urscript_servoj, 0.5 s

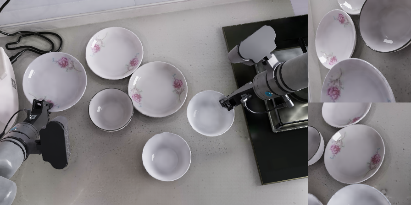R joints 36 101 -76 -89 -126 -107 173, 365 -178 98, 14 36 -92, 48 -84 -26, 4. L joints -12 -89 109 109 147 59 -118, 425 236 74, 63 -16 -76, -73 20 -65, 4. Camera 119 31 938, 31 -5 -95, -16 -99 0
servoj([0.6225, 1.7547, -1.3282, -1.5578, -2.2029, -1.8637, 3.0121]) # right
rq_move(238) # right
servoj([-0.2091, -1.5449, 1.8955, 1.9066, 2.5619, 1.0377, -2.0527]) # left
rq_move(240) # left

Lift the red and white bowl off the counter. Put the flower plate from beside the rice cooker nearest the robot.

servoj([0.6736, 1.7646, -1.3316, -1.5978, -2.1998, -1.9027, 3.0914]) # right
rq_move(255) # right
servoj([-0.1291, -1.5333, 1.9009, 1.9780, 2.5788, 1.0238, -2.0510]) # left
rq_move(255) # left
